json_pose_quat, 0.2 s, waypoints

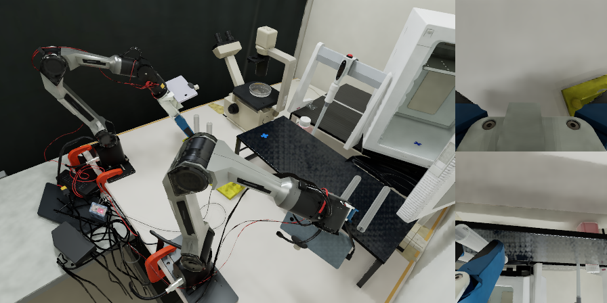R 362 -428 166, 70 13 -71, -18 98 1, 41. L 287 209 70, 50 -18 -85, -21 -97 8, 142. Camera -196 -567 761, 51 54 -67, 77 -63 7
{"right": {"position": [0.362, -0.428, 0.166], "rotation": [0.381, -0.081, 0.920, 0.036], "gripper": 0.041}, "left": {"position": [0.287, 0.209, 0.070], "rotation": [0.067, 0.957, -0.090, 0.269], "gripper": 0.142}}

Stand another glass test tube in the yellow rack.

{"right": {"position": [0.363, -0.428, 0.164], "rotation": [0.378, -0.081, 0.921, 0.033], "gripper": 0.034}, "left": {"position": [0.279, 0.212, 0.063], "rotation": [0.060, 0.961, -0.096, 0.254]}}
